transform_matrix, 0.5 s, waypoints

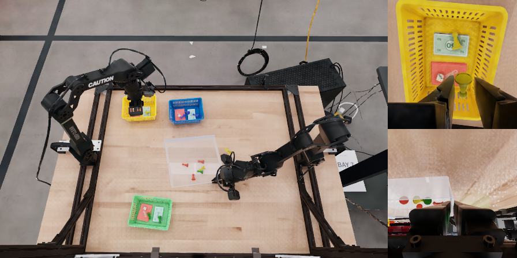R -96 -73 32, -12 77 -63, -99 -13 2, 2. L 224 255 98, -1 1 -100, -99 -15 1, 15. Camera -315 5 1036, 41 1 -91, 1 -100 -1
right matrix: 0.067 -0.991 -0.120 -0.096 -0.627 -0.135 0.767 -0.073 -0.776 0.024 -0.631 0.032; gripper: 0.002
left matrix: 0.148 -0.989 -0.009 0.224 -0.989 -0.148 0.007 0.255 -0.008 0.008 -1.000 0.098; gripper: 0.015

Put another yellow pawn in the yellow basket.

right matrix: 0.066 -0.990 -0.121 -0.096 -0.628 -0.135 0.767 -0.073 -0.776 0.025 -0.631 0.032; gripper: 0.000
left matrix: 0.184 -0.983 -0.009 0.227 -0.983 -0.184 0.006 0.265 -0.008 0.008 -1.000 0.094; gripper: 0.000
